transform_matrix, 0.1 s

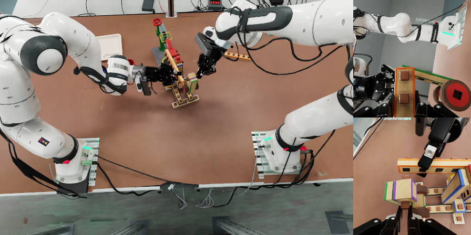R 293 -119 238, -31 47 -83, 94 26 -20, 13. L 300 -26 228, -20 -97 9, -19 -5 -98, 32. Camera -257 11 1030, 39 -1 -92, -5 -100 -1
right matrix: -0.121 0.943 -0.310 0.293 0.842 0.263 0.471 -0.119 0.525 -0.204 -0.826 0.238; gripper: 0.013
left matrix: -0.960 -0.193 -0.203 0.300 0.217 -0.051 -0.975 -0.026 0.178 -0.980 0.090 0.228; gripper: 0.032

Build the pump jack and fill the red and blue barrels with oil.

right matrix: -0.112 0.943 -0.313 0.293 0.840 0.258 0.478 -0.118 0.532 -0.209 -0.821 0.237; gripper: 0.000
left matrix: -0.960 -0.193 -0.204 0.300 0.218 -0.051 -0.975 -0.026 0.178 -0.980 0.091 0.228; gripper: 0.000
